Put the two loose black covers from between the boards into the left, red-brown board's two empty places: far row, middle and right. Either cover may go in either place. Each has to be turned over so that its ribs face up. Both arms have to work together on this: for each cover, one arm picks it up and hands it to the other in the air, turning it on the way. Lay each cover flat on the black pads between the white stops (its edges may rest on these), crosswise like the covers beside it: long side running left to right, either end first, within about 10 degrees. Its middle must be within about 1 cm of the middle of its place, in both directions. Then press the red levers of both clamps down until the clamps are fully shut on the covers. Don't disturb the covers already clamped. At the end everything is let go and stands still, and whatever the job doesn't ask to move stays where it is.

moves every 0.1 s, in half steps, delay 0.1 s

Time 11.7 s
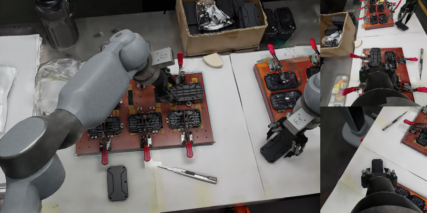C565 R584766340487599490439500579062e631656276 L511759383543589512511508401056e441662297

R498502500500500500485 L492516506
R498500500500500500485 L498508500498498501516
R498500500500500500485e500490506 L503504497498500500516
Re500490506 L503502497498500500513
hold
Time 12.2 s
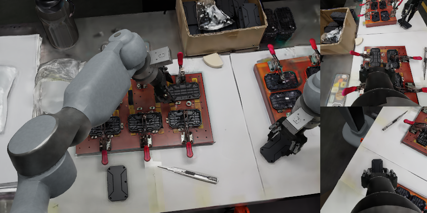C565 R583766341487599489438500579056e631655276 L509761385542590512512507401068e446662297

hold
L506498500
L504498499
hold
hold
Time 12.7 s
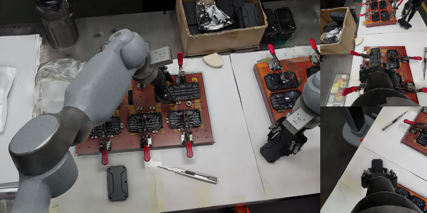C565 R583766340487599489438500579056e631655277 L510761385542590512512507401070e446661297

hold
hold
R504474501 L490484498
R507448504 L483466496
R514406518 L470436495
R515378522 L469412490
